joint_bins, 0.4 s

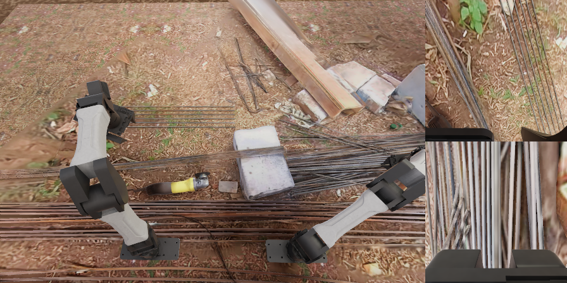R joints -58 154 131 -42 -12 33, 351 -706 64, 39 -24 -89, -92 -7 -39, 5. L joints 18 101 94 -59 -4 -54, 386 353 267, 36 19 -91, 90 -32 29, 73. Camera -84 17 959, 52 2 -85, 2 -100 -2

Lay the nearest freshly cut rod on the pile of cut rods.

128 130 131 125 128 128 0 128 129 129 127 127 127 255
